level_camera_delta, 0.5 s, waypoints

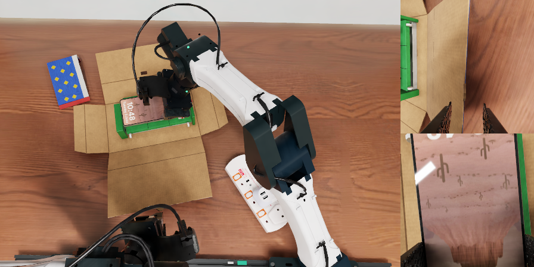R -98 665 368, -45 89 1, -21 -12 97, 78. L -90 609 57, 19 80 57, 18 54 -82, 27. Camera 750, -1 92 39, 100 1 0

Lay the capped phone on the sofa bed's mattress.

R500500500500500500459 L489510507508498508499
